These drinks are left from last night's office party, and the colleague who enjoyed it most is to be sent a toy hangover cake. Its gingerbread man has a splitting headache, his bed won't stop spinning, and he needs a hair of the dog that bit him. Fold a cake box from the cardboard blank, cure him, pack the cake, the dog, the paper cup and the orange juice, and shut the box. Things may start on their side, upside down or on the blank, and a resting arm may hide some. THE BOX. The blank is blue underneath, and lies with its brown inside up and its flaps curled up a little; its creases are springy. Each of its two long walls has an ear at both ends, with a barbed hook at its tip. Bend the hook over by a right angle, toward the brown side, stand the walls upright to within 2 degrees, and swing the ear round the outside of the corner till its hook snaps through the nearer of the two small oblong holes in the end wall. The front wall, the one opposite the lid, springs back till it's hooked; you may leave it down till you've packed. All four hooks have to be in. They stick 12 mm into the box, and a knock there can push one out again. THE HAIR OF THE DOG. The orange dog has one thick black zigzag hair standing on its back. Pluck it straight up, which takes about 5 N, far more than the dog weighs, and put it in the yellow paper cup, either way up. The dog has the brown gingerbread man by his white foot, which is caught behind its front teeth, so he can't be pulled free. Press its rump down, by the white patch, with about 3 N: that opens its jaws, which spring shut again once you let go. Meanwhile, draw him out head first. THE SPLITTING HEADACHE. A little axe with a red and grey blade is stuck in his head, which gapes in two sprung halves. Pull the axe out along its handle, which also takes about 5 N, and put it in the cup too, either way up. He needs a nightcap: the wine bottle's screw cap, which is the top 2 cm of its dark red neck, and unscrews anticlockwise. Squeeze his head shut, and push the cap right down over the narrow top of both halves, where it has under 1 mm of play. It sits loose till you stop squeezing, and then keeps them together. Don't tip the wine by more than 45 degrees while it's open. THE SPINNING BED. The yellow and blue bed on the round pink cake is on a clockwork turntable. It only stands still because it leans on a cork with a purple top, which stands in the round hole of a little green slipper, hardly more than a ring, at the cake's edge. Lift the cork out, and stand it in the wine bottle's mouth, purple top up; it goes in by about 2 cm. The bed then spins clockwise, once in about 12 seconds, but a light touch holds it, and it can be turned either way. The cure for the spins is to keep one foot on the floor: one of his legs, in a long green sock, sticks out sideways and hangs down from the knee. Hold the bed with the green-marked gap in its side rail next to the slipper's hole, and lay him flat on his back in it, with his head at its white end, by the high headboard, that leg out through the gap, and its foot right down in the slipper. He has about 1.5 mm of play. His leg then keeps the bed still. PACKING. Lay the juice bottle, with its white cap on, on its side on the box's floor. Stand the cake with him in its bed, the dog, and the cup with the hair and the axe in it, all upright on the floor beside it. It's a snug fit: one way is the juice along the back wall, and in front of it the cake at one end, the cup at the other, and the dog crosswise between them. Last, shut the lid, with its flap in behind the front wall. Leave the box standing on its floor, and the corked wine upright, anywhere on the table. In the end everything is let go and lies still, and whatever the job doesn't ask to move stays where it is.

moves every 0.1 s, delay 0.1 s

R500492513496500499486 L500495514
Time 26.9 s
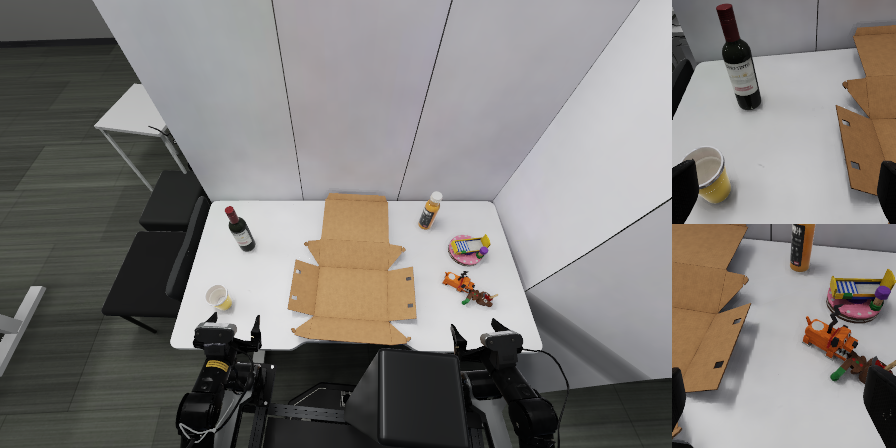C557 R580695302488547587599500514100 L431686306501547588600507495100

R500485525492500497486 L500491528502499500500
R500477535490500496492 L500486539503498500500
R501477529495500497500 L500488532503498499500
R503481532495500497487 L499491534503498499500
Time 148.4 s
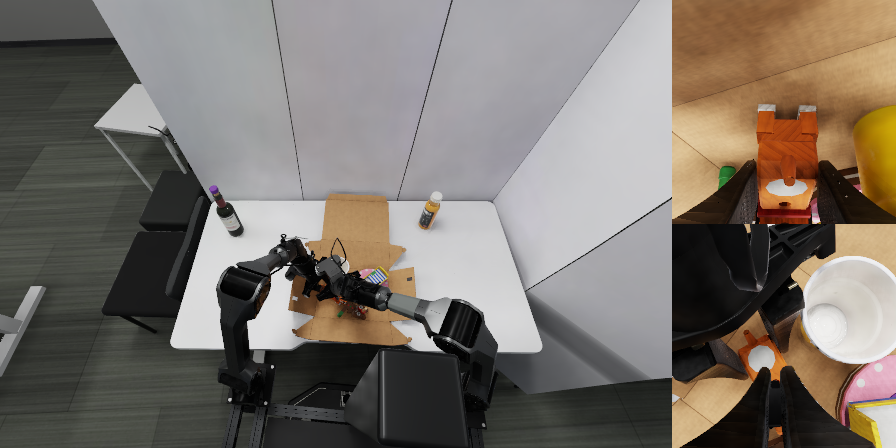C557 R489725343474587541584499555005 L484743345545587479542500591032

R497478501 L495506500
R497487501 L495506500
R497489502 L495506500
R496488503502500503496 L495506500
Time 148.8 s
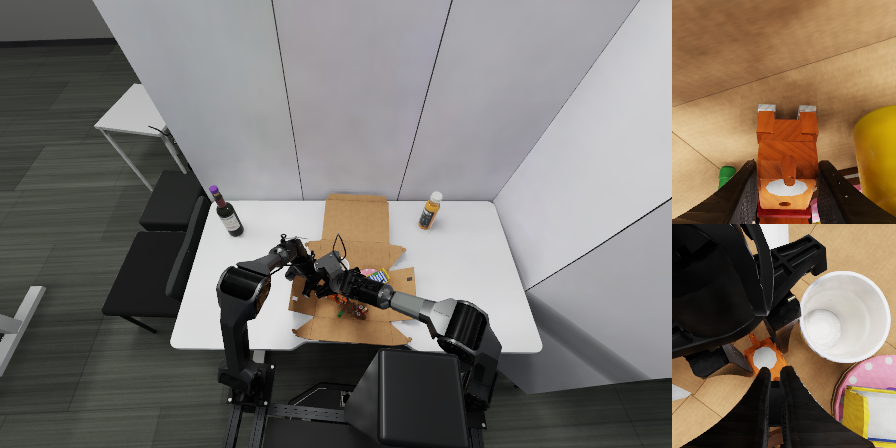C557 R489720343474587541584500555005 L484743345545587479542500591032

R496488503502500503496 L495505500
R496488503502500503496 L496505499
R496488503502500503496 L496505499
R496489503502500503496 L496504499
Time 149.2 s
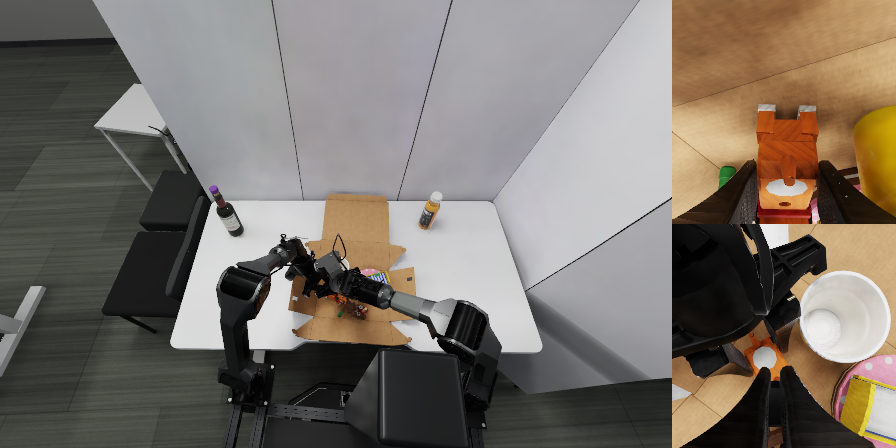C557 R489720343474587541584500555005 L484743345545587479542500591032

R496488503502500503496 L497504499
R497488503502500502496 L497504499
R496488503502499503496 L496505499
R496488503502499503496 L496504499
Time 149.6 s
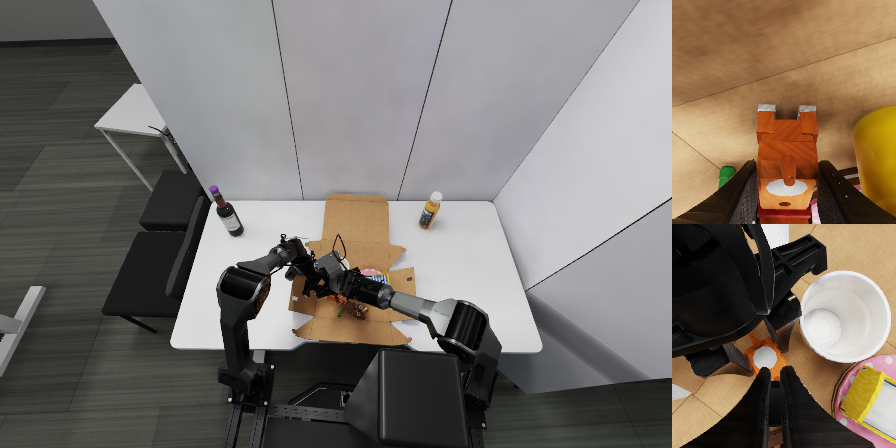C557 R489720343474587541584500555005 L484743345545587479542500591032

R497488503502500503496 L497504499
R497488503502500503496 L497504499
R496488503502500503496 L497505499
R496489503502500503496 L497504499
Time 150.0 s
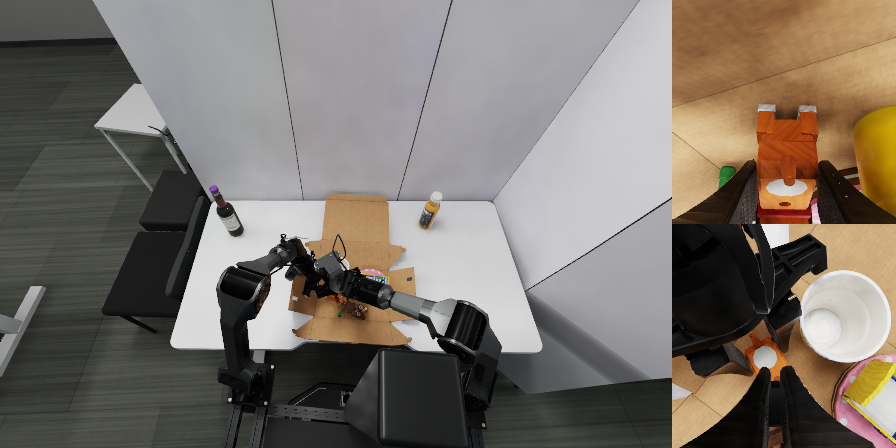C557 R489720343474587541584500555005 L484743345545587479542500591032

R496488503502500503496 L497504499
R496488503502500503496 L497504498
R497489503502500503496 L497504499
R497489503502500503496 L497504499
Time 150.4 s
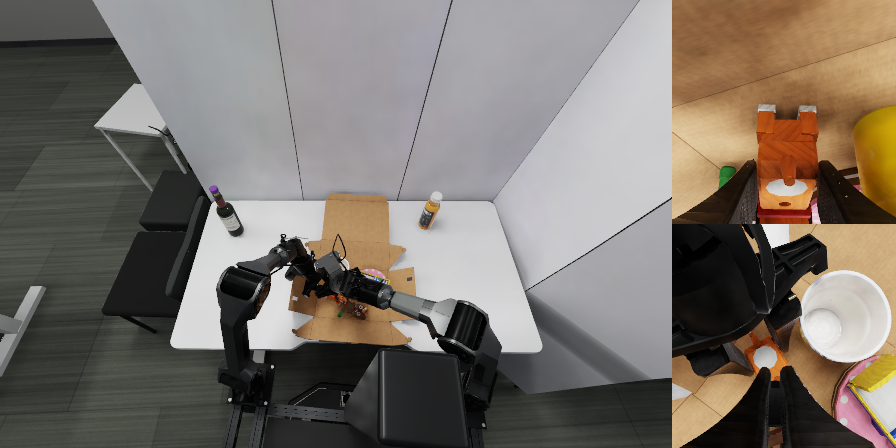C557 R489720342474587541584500555005 L484743345545587479542500591032

R496488503502499503496 L497504499
R496489503502500503496 L497504499
R497489503502500503496 L497504499
R497488503502500503496 L497504499
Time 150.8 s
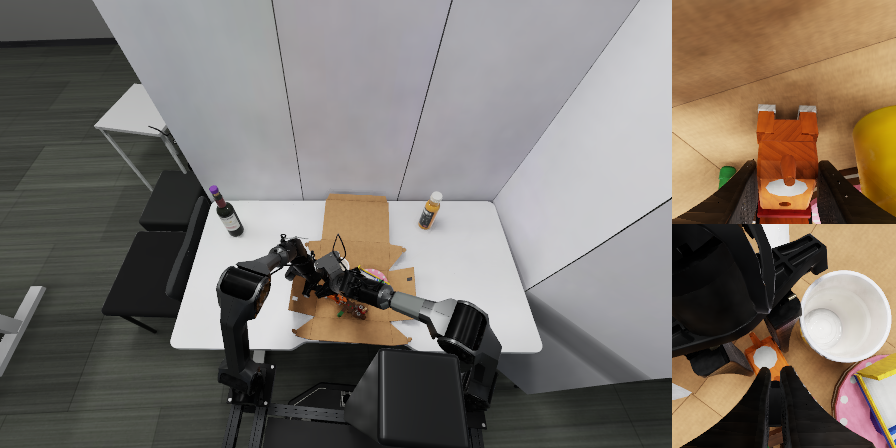C557 R489720342474587541584500555005 L484743345545587479542500591032

R497489503502499502496 L497504499
R496488503502500503496 L497504499
R497488503502500503496 L497504499
R497489503502500503496 L497504499
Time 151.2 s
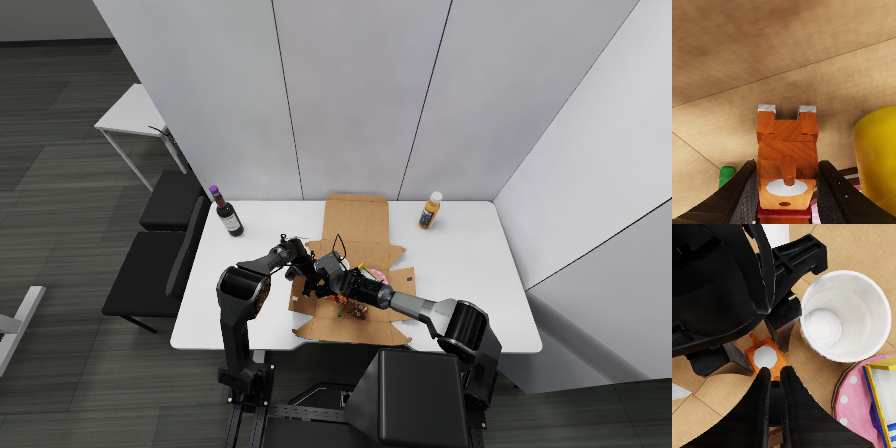C557 R489720342474587541584500555005 L484743345545587479542500591032

R497488503502500503496 L497504499
R497488503502500503496 L497504499
R497489503502500503496 L497504499
R496489503502500502496 L497504499
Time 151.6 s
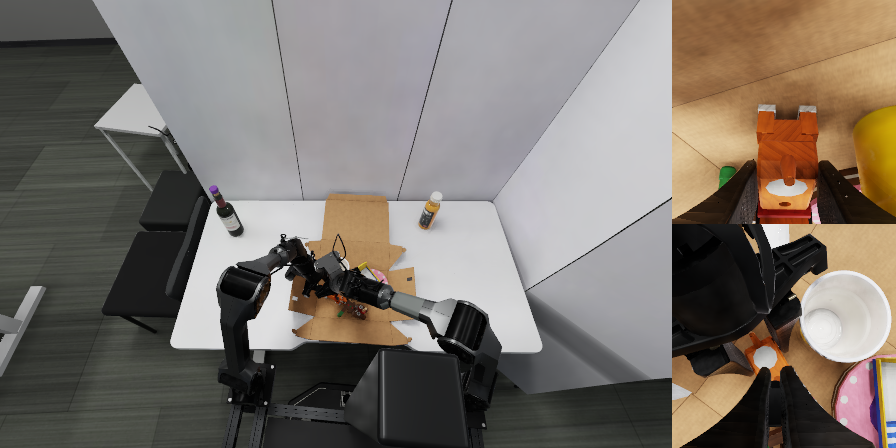C557 R489720342474587541584500555005 L484743345545587479542500591032

R496489503502500503496 L497504499
R497489503502500503496 L497504499
R497489504502500503496 L497504499
R497489504502500503496 L497504499
R497488504502500503496 L497504499
R497489504502500502496 L497504499
R497489504502500503496 L497504499
R497489504502500503496 L497504499
R497489504502500503496 L497504499
R497488504502500503496 L497504499
R497489504502500503496 L497504499
R497489504502500503496 L497504499
R497489504502500503496 L497504499
R497489504502500503496 L497504499
R497489504502500503496 L497504499
R497490503 L497504499
R497491503 L497504499
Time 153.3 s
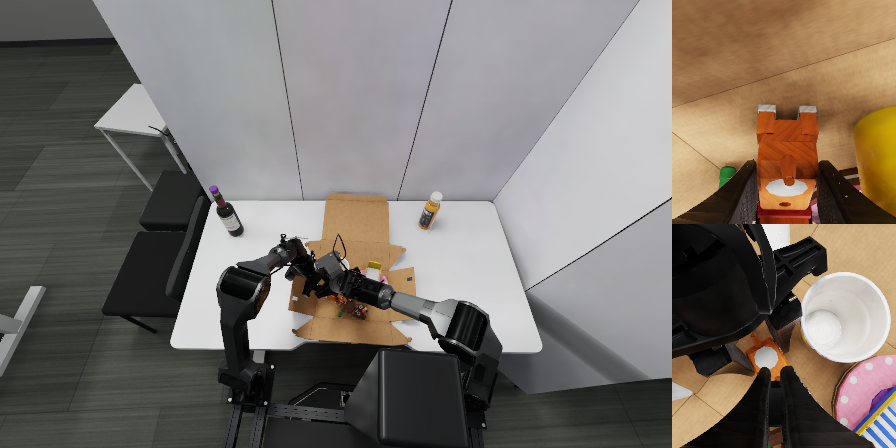C557 R489720342473587541584500555004 L484743345545587479542500591032

R497494502 L497504499
R498496502 L497504499
R498496502 L497504499
R498496502 L497504499
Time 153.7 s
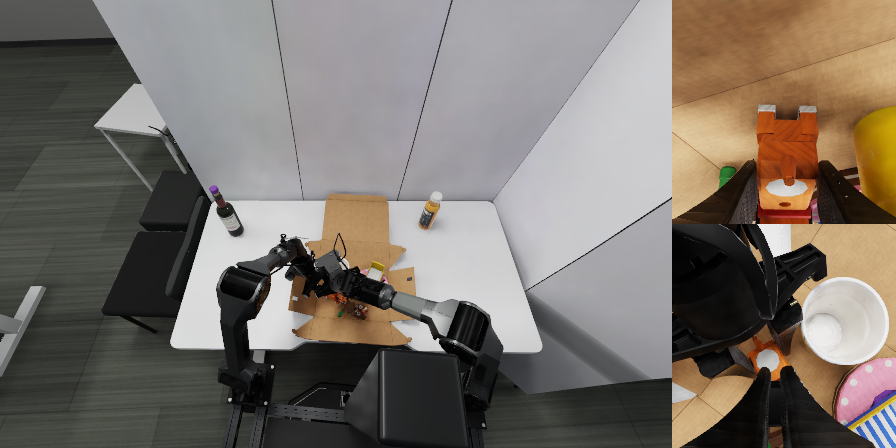C557 R489719343472587542584501555004 L484743345545587479542500591032

R498496502 L497504499
R499497502 L497504499
R499497502 L497504499
R499498501 L497504499
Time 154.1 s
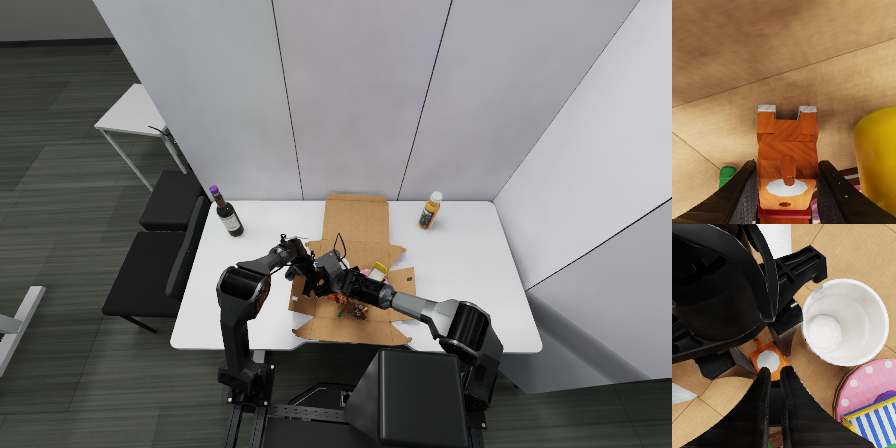C557 R488718343472586542584501555004 L484743345545587479542500591032

R498498501 L497504499
R499497501 L497504499
R499498501 L497504499
R499498501 L497504499
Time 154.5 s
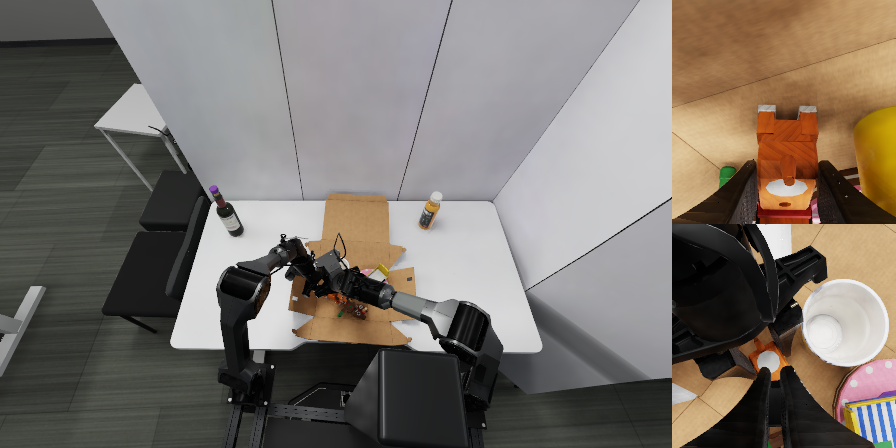C557 R488718343472586542584501555004 L484743345545587479542500591032

R499498501 L497504498
R499498501 L497504499
R499498501 L497504499
R499498501 L497504499
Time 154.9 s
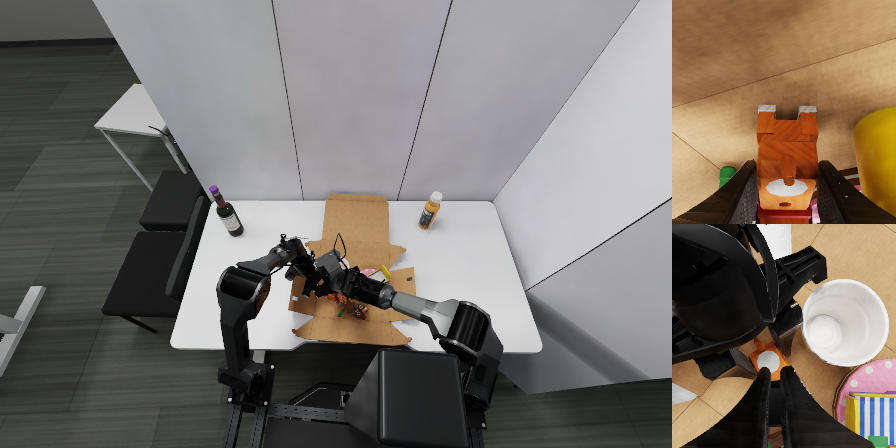C557 R488718343472586542584501555004 L484743345545587479542500591032

R499498501 L497504499
R499498501 L497504499
L497504499
L497504499
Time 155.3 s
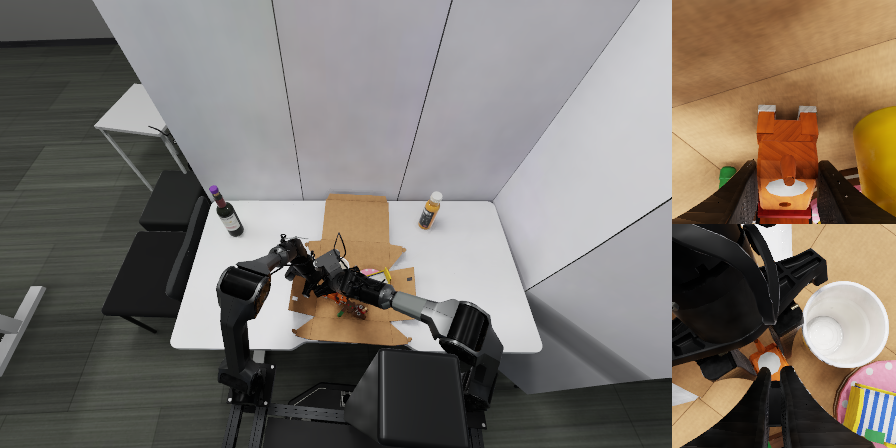C557 R488718343471586542584501555004 L484743345545587479542500591032

L497504499
L497504499
L497504499
L497504499
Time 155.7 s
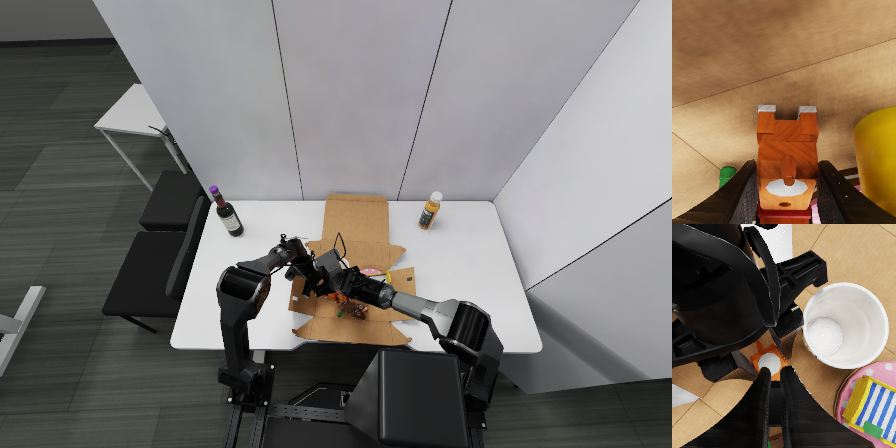C557 R488718343471586542584501555004 L484743345545587479542500591032

L497504499
L497504499
L497504499
L497504499
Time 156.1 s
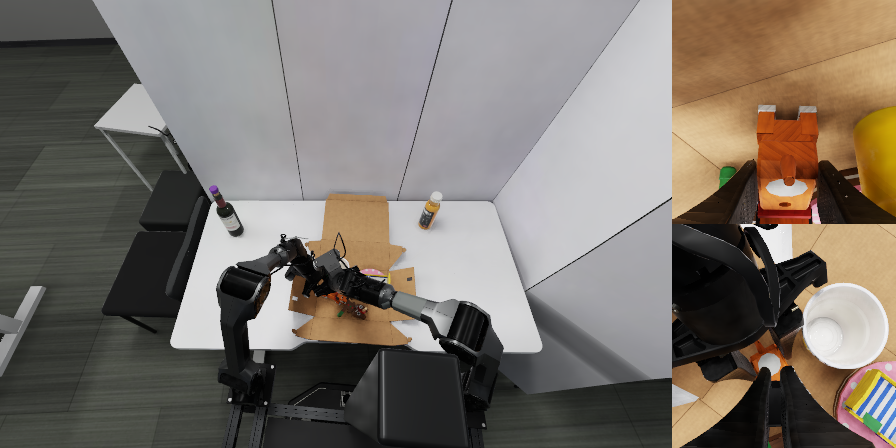C557 R488718343471586542584501555004 L484743345545587479542500591032

L497504499
L497504498
L497504499
L497504499
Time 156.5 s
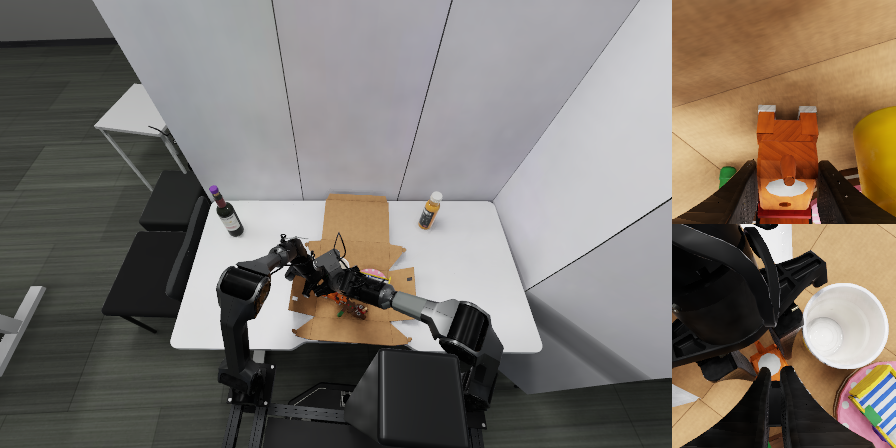C557 R488718343471586542584501555004 L484743345545587479542500591032

L497504499
L497504499
L497504499
L497504499
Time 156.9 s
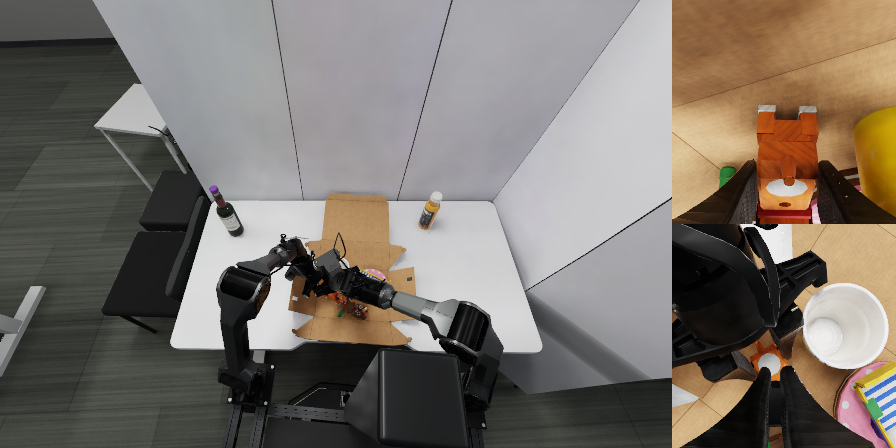C557 R488718343471586542584501555004 L484743345545587479542500591032

L497504499
L497504499499500501514
L497504499499500501510
L492489501500500500506
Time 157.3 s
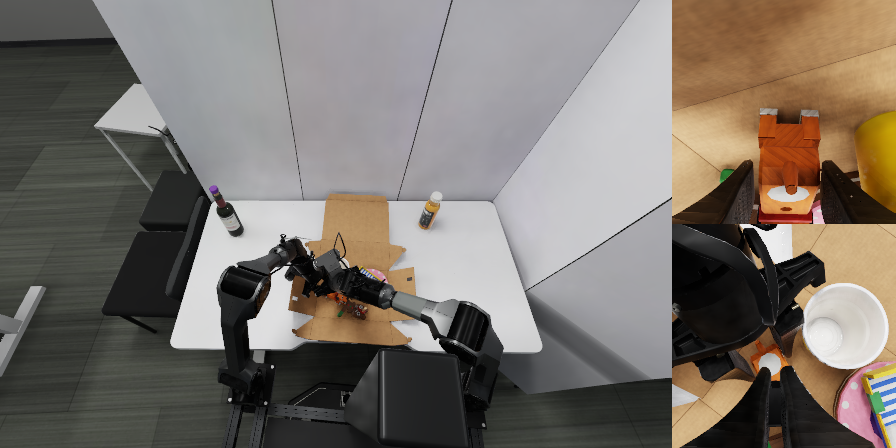C557 R488718343471586542584501555004 L483744345544587479541501591039

L490472503
L485460502500499499494
L481454502500497499494
R503497512500496500496 L477463499500493499488
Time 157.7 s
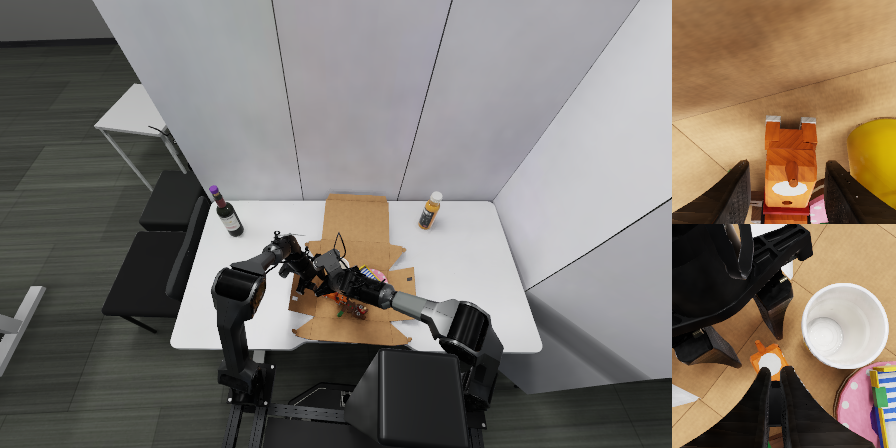C557 R488718343471586542584501555004 L478739347544588480540501592039

R505495525500492500496 L474473496500489499488
R507493535500490500496 L473481493499487499488
R507494538499489500496 L473485491499487499488
R506501535499489500496 L484488493499491499488
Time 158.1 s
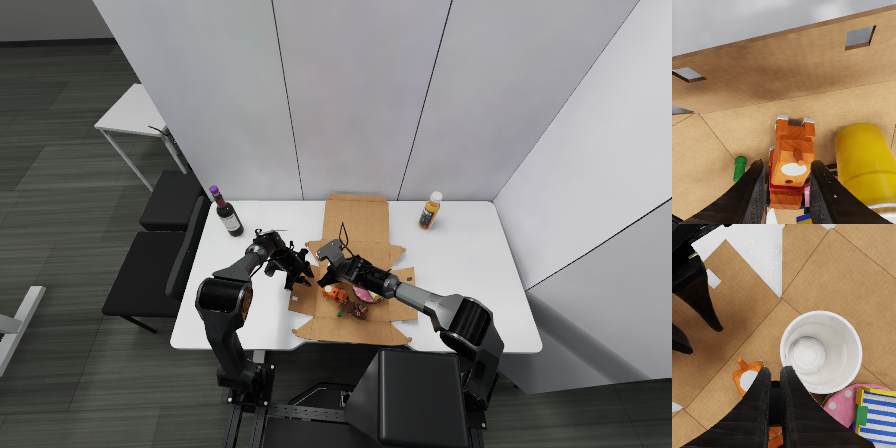C557 R490714351468585541579501561004 L468732348545588486528500596022

R506506533498489499496 L495491494500496499489
R504519522498492499496 L502492496500499498491
R502529512498494499496 L504493496500500498494
R500536504498497500496 L505493497500500498495
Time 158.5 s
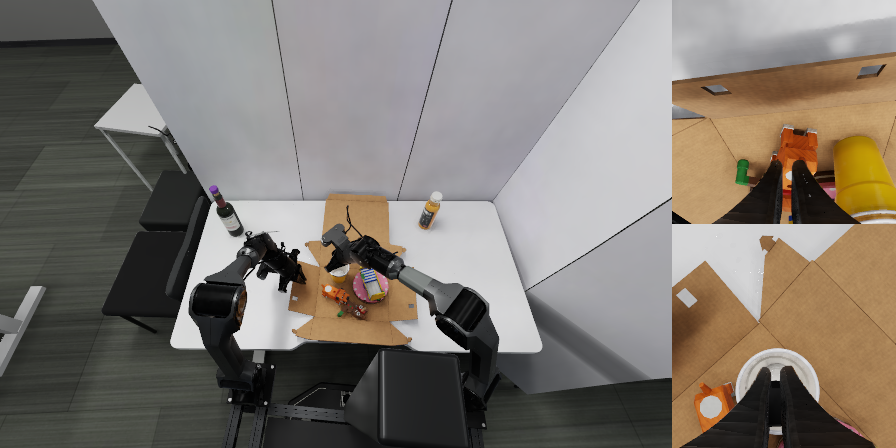C557 R492714361464585538573500569004 L464731347546588489522501598005

R499540500 L505493497
R499539498 L505493497
R500535498 L505493497
R500530499 L505493497500500498504
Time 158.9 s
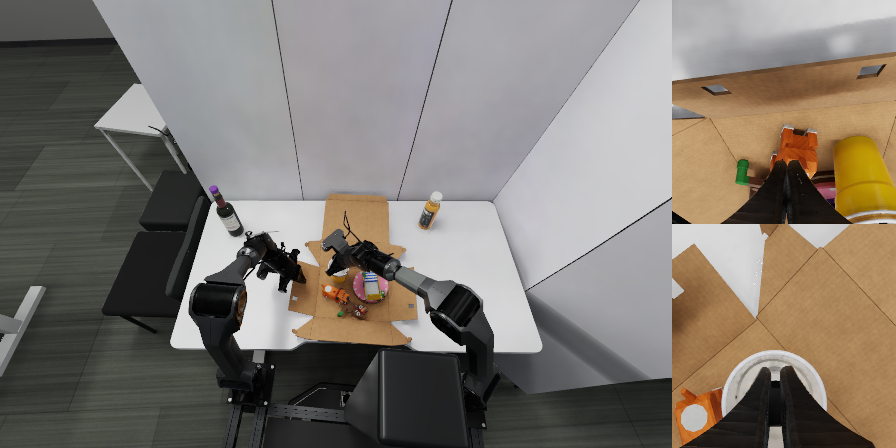C557 R492724363462585537571500571004 L464731347546588489522501598000

R501522499 L505493497
R501519499 L505494496
R502518499 L504494496
R502519498 L504494496
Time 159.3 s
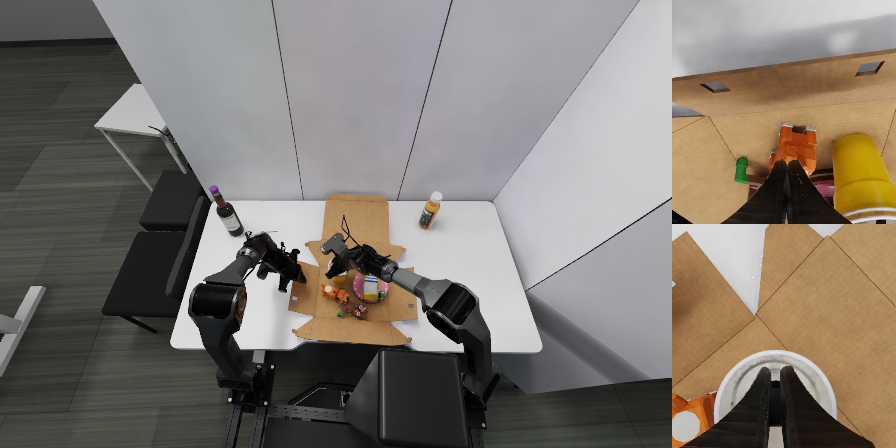C557 R492729363462585537570501571004 L465731347546588489522501598000

R502520498 L504495497
R502520498 L504495497
R502519498 L504495497
R503517498 L504495497
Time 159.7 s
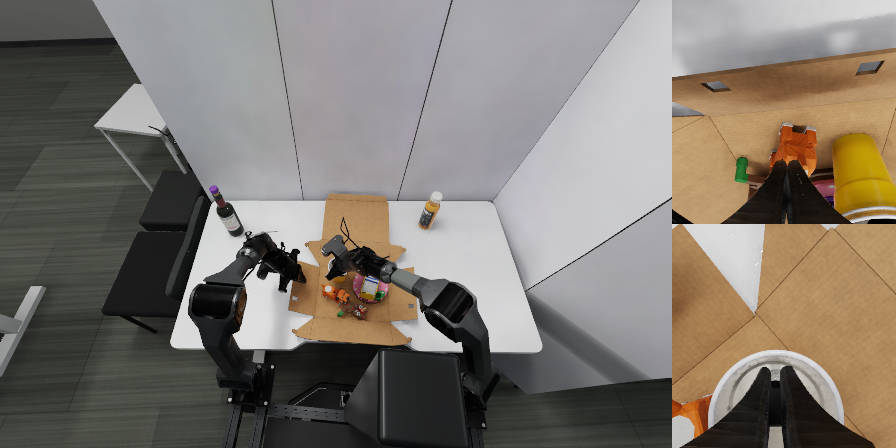C557 R491732363462585537570501571004 L465731347546588489522501598000

R503515498497501499496 L504495497
R503512498497501499496 L504496497
R503511498 L502497498
R503509498 L501498498
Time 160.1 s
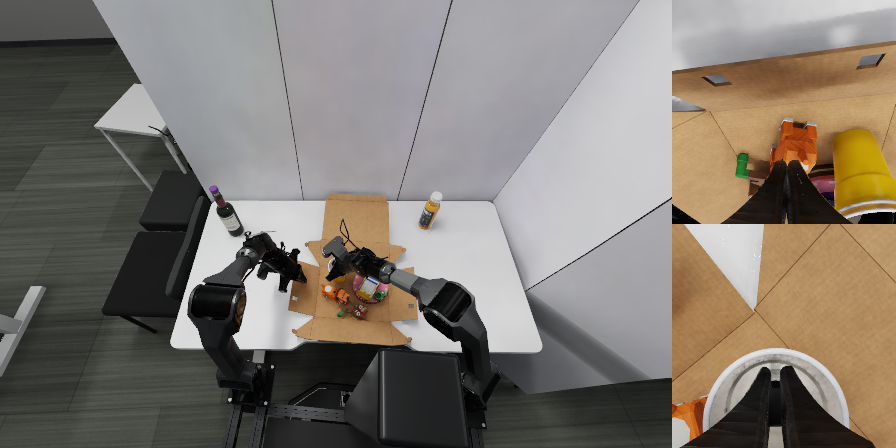C557 R491734363462585537570501571004 L465730347547587489522500598000

R502509498
R502509498
R503509498
R503509498
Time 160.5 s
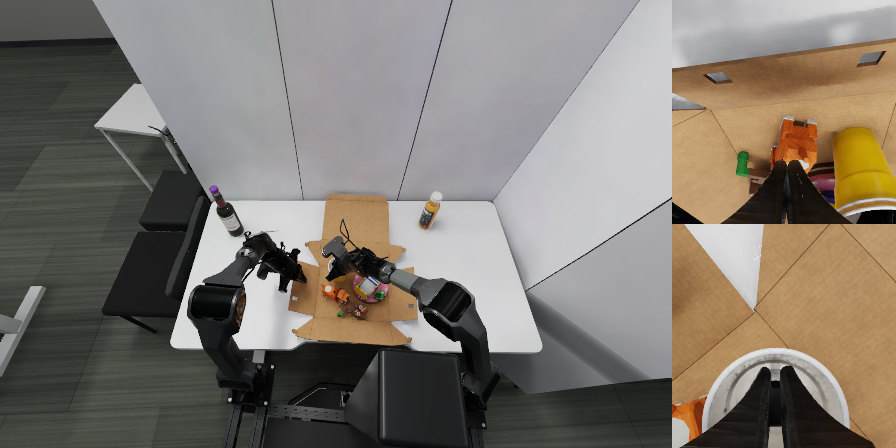C557 R491734363462585537570501571004 L465729347547587489522500598000

R502509498
R502509498
R502509498
R502509498
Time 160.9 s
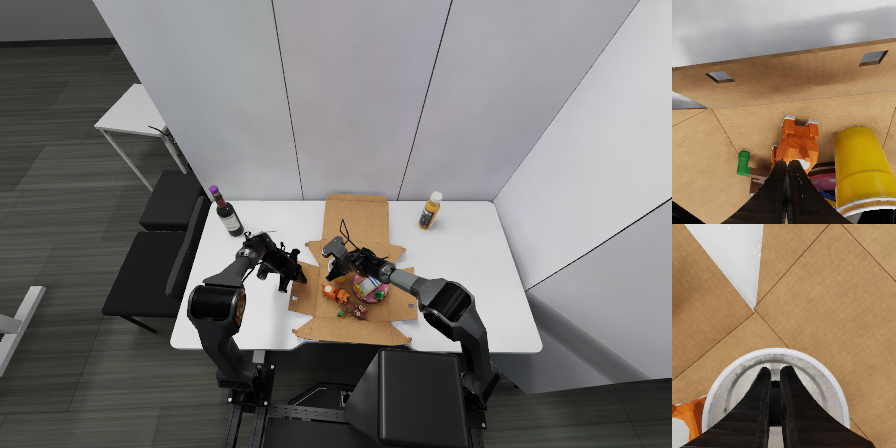C557 R491734363462585537570501571004 L465729346547587489522501598000

R502508498
R502508498
R502508498
R502508498
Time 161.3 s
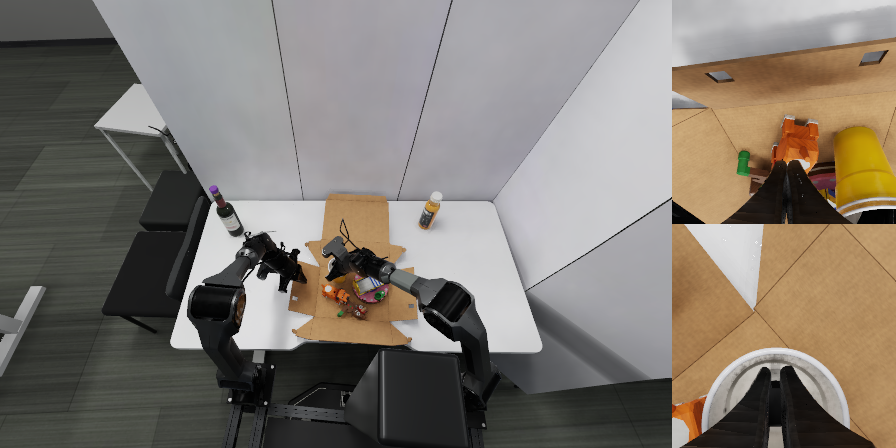C557 R491734363462585537570501571004 L465729346547587489522501598000

R502508498
R502507498
R502506499
R502504499
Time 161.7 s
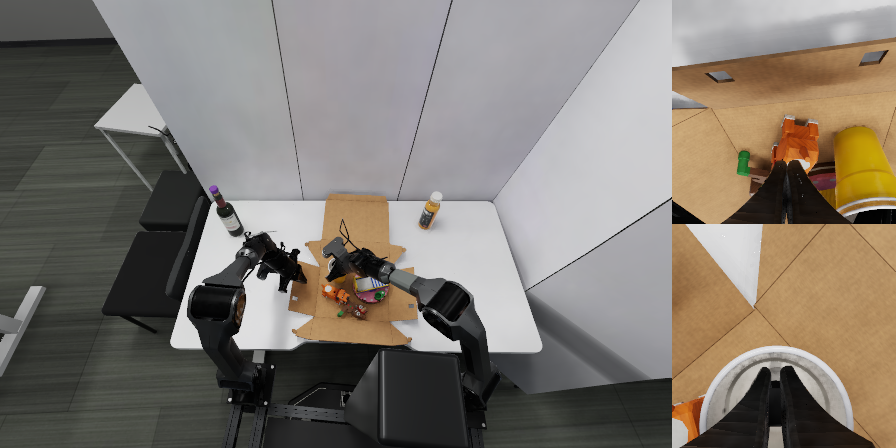C557 R492735362462586536571502571004 L465729346547587489522501598000

R502502499
R501502499
R501502499
R501501499
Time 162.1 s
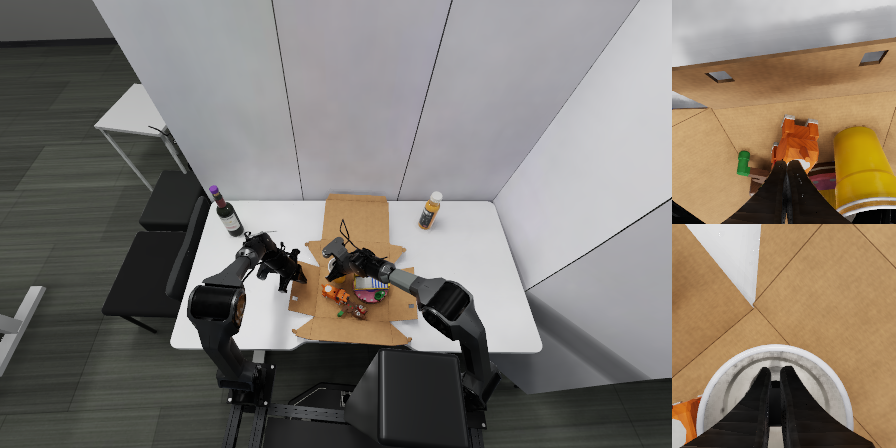C557 R492736363463586535571502570004 L465729346547587489522501598000

R501502499
R501502499
R501501499
R501502499
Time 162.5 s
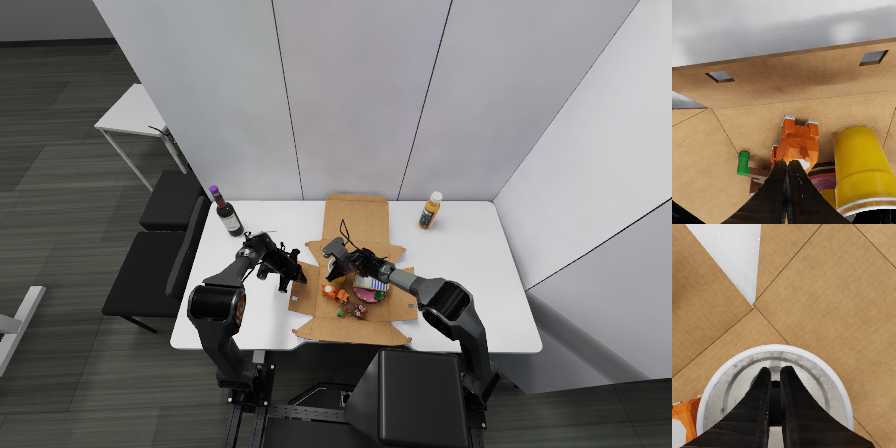C557 R492736363463586535571502570004 L465729346547587489522501598000

R501502499
R501501499
R501502499
R501502499
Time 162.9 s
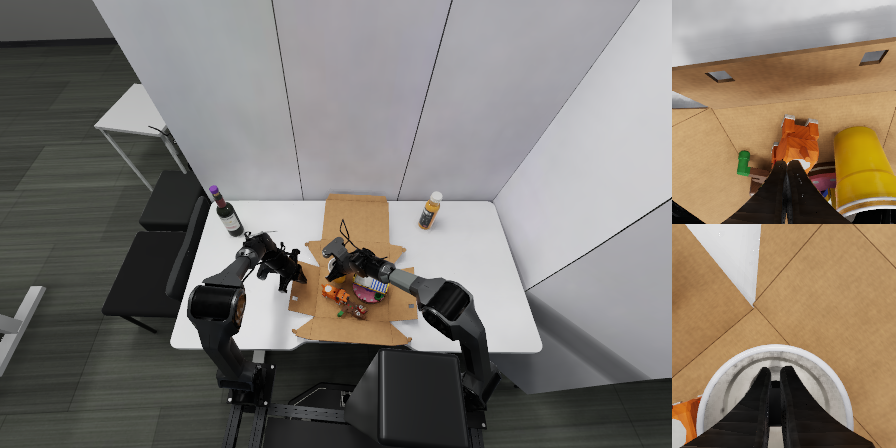C557 R492736363463586535571502570004 L465729346547587489522501598000

R501502499
R501502499
R501502499
hold
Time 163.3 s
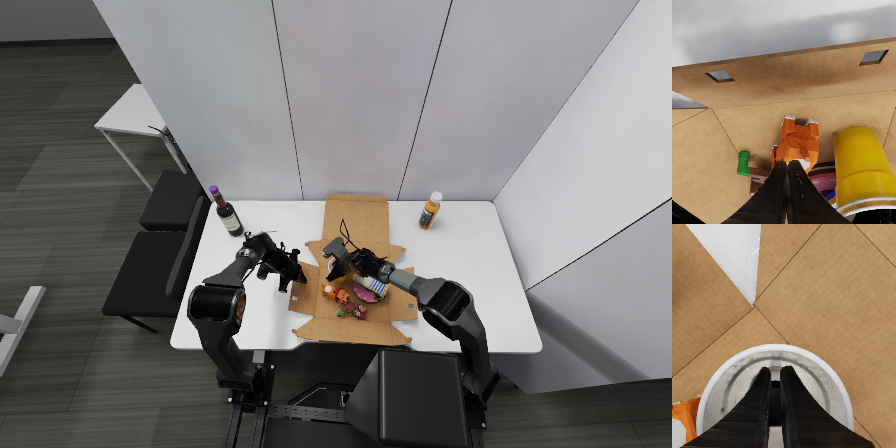C557 R492736362463586535571502570004 L465729346547587489522501598000

hold
hold
hold
hold
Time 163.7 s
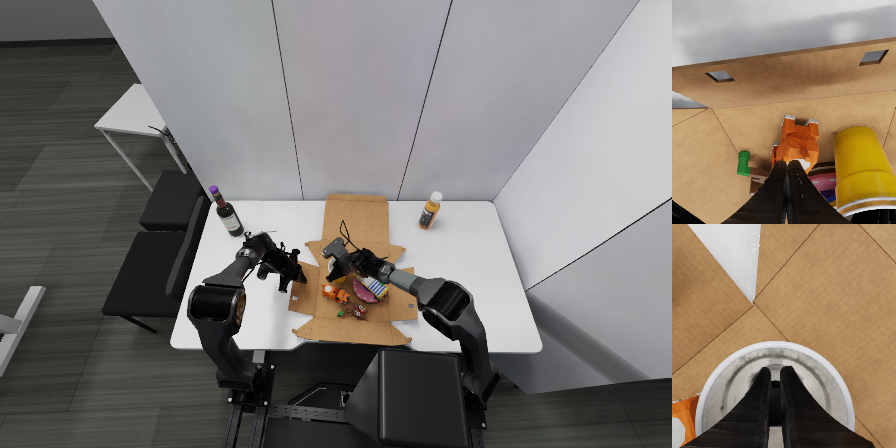C557 R492736362463586535571502571004 L465729346547587489522501598000

hold
hold
hold
hold
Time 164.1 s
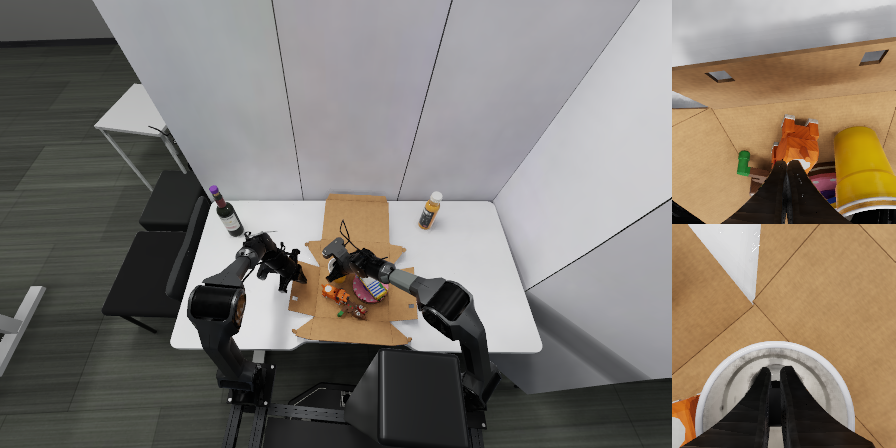C557 R492736362463586535571502571004 L465729346547587489522501598000

hold
hold
hold
hold
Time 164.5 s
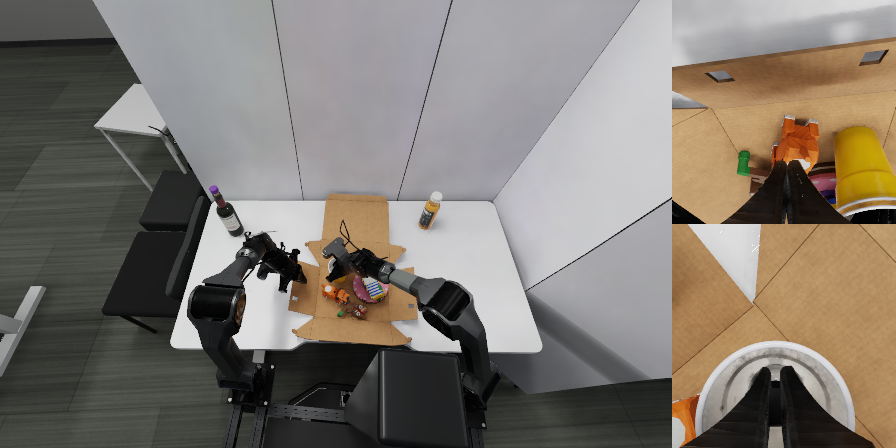C557 R492736362463586535571502571004 L465729346547587489522501598000

hold
hold
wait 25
R500500500500500500520
R500500500500500500520
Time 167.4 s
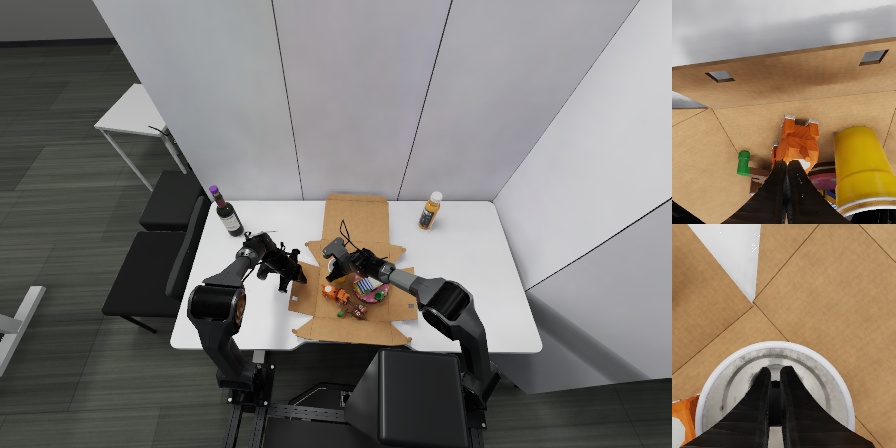C557 R492736362463586535571502571006 L465729346547587489522501598000

R503486497500500500515
R506472495
R508460491
R508453489
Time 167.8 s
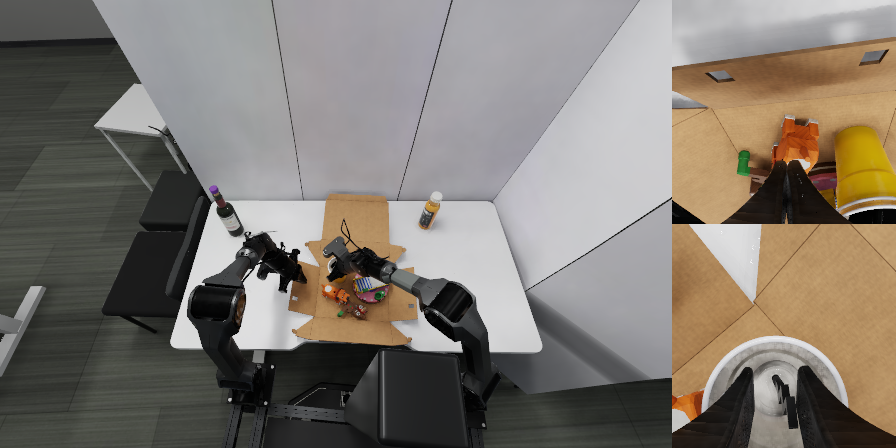C557 R493732362463586535571502570023 L465729346547587489522501598000

R505465492
R493475484499499505500
R481481475498497509500
R477483470498496510500
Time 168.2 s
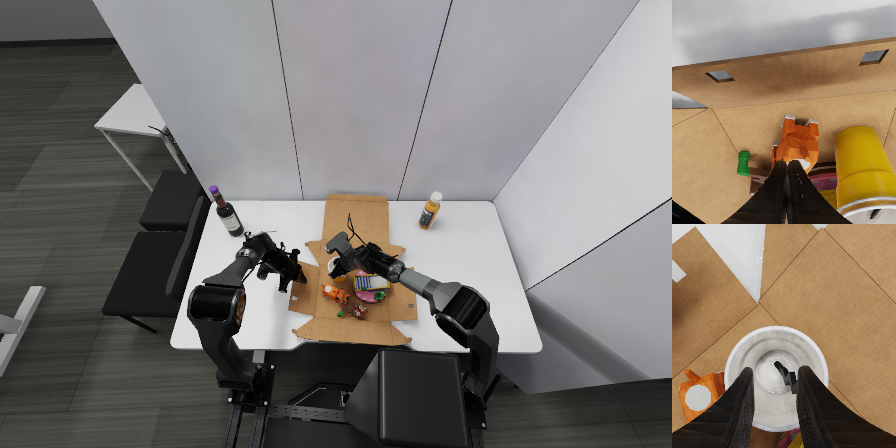C557 R494723359461586535571504570023 L465729346547587489522501598000

R472488466498496512500
R470491465498497513500
R468494464498497514500
R475495474499498511500
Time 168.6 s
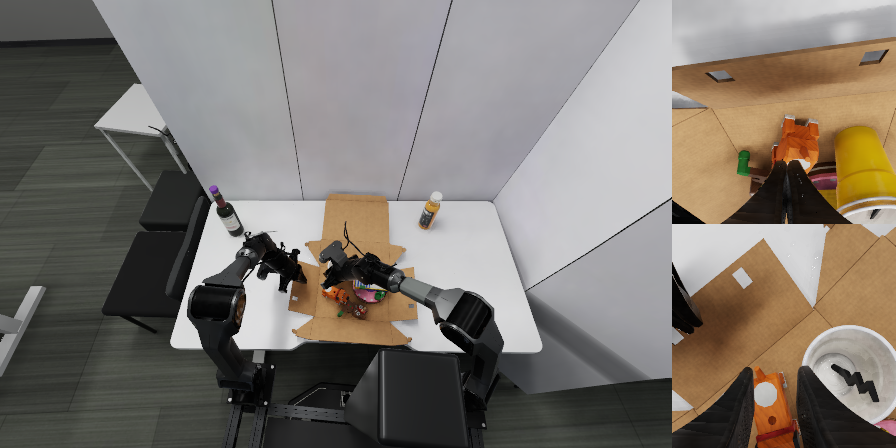C557 R485721349450581531568514572023 L465729346547587489522501598000

R477494473499499512500
R476493469498501514500
R473492464498502516500
R479492473499501512500
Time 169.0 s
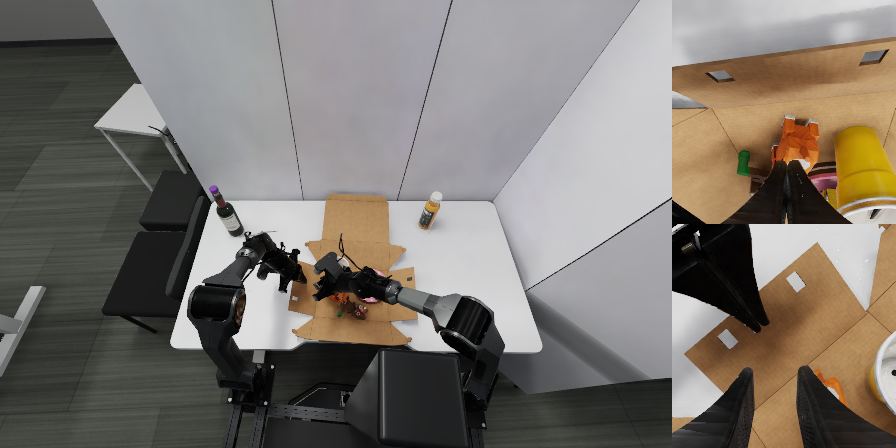C557 R478722340440575529565524572023 L465729346547587489522501598000

R483490472499504513500
R485489467499507515500
R488489471499507514500
R494490472499509514500 L514504500
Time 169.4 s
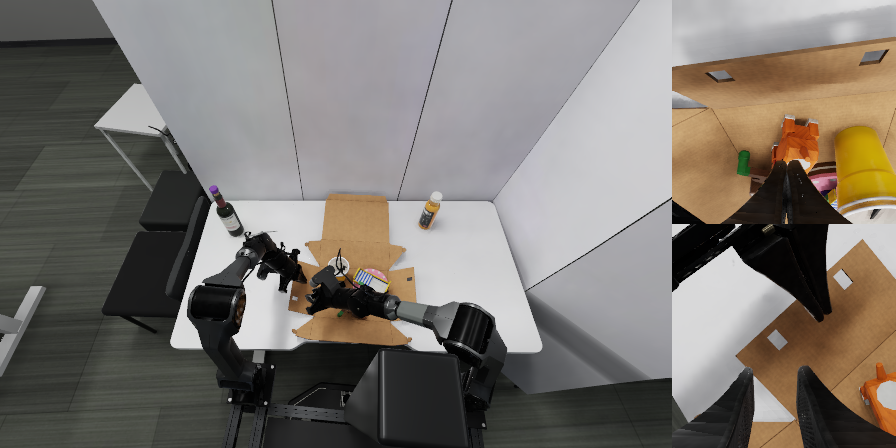C557 R473721332433567531565532569023 L465729346547587489522501598000

R500492482501509509500 L514504500
R507494481502514509500 L525507500
R520498482503518507505 L531511501
R532502481504522505505 L538514501501497501500
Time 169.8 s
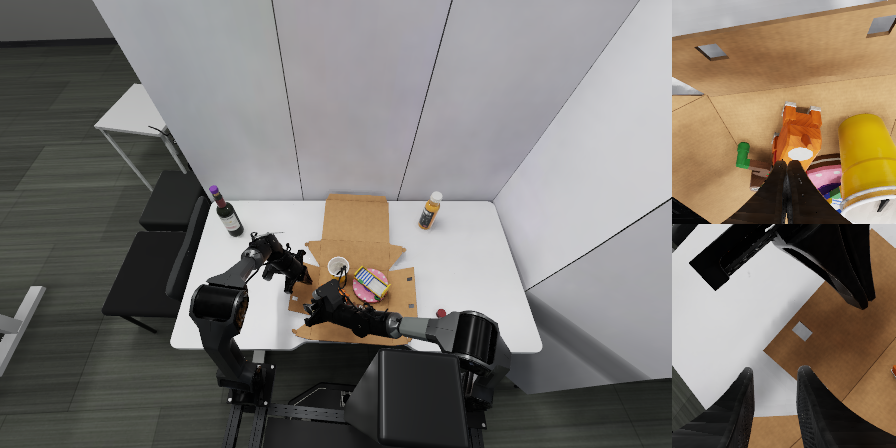C557 R472721323430559541569541560024 L471729345548587488523501597000

R525500489504516503500 L526512501
R528500494505514501500 L524511502
R532501496505514499500 L525511502
R534502497505513498500 L525511502
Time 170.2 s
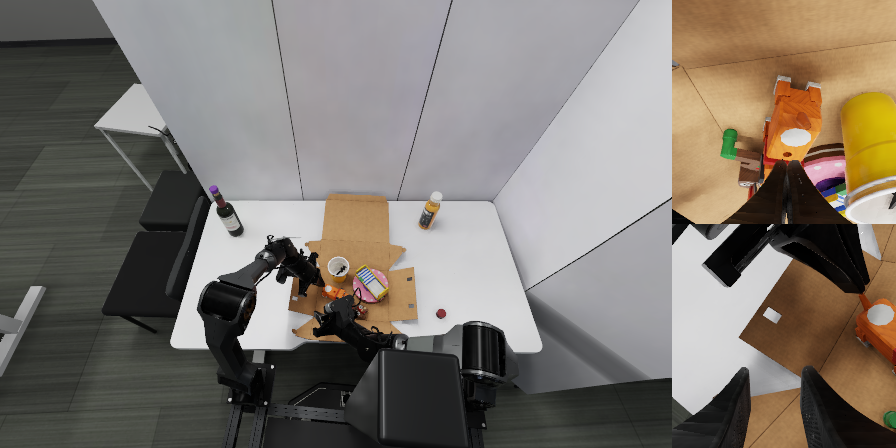C557 R481723319438555556579539547027 L481732344547587489522501598000

R537503496506513497500 L517508504
R539503497506513496500 L508504507
R540502498507513495500 L502502508
R542501499507513494500 L501502508
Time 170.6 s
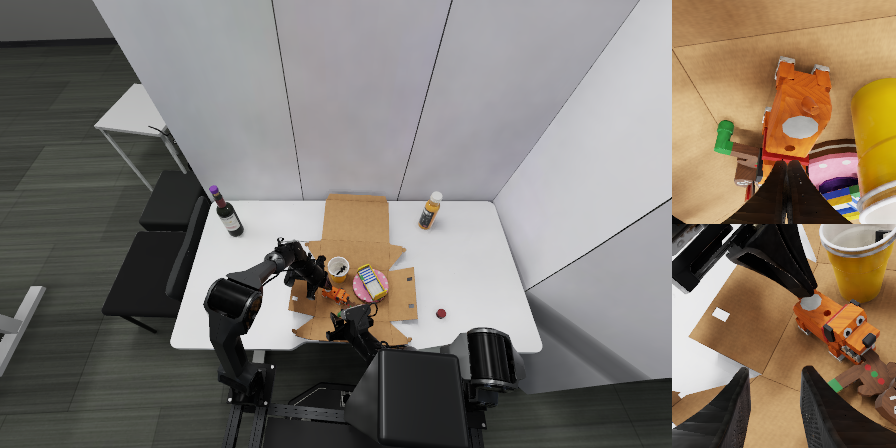C557 R494725318451554569587533537027 L486734343547587488522502598000

R542500499507512493500 L501502508
R539499499506510494500 L501502508
R530499499505507495500 L501502508
R522503499504505496500 L501502507
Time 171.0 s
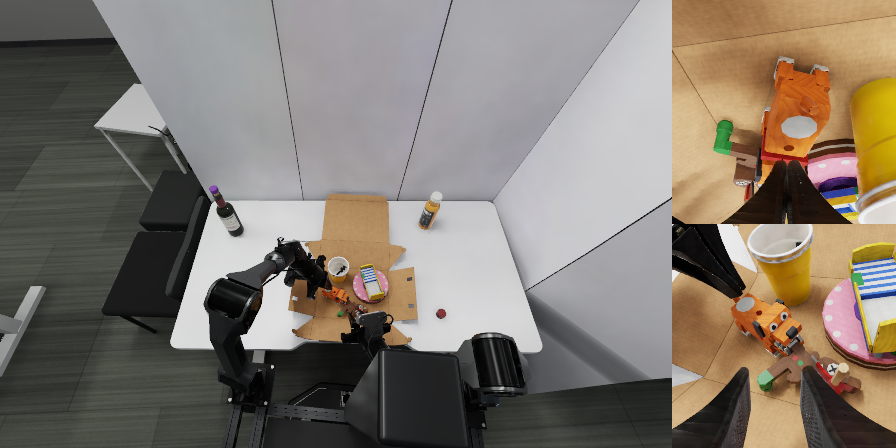C557 R508725318465552578594523526027 L486734343547588488522502598000

R516507499503504497500 L501502507
R512509498502503498500 L501502506
R510510498502502499500 L501501505
R508509498501502499500 L501501504
